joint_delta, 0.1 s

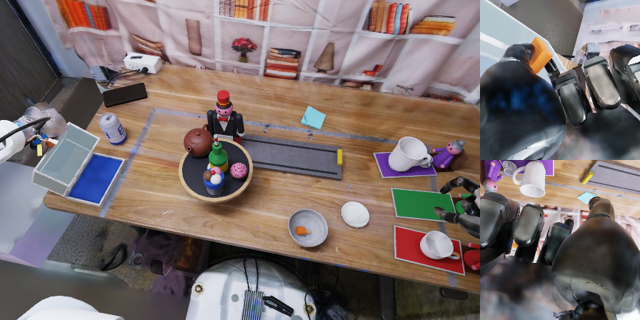R joints -117 -38 54 -136 -10 4 14, 391 -372 270, 43 64 -63, -90 35 -26, 35, tips 42 -145 239, 43 -189 238, 36 -145 142, 59 -145 137, 72 -151 118. L joints 79 56 -43 -99 77 -46 -26, 445 653 198, 4 65 -76, 100 -8 -1, 15, tips -40 160 221, -40 186 219, -21 160 127, 2 159 126, 18 171 111. Camera 30 28 884, 54 9 -84, 16 -99 0

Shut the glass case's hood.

R500500500500500500500501t500500500i500500500 L517465506413489525445498i500500500
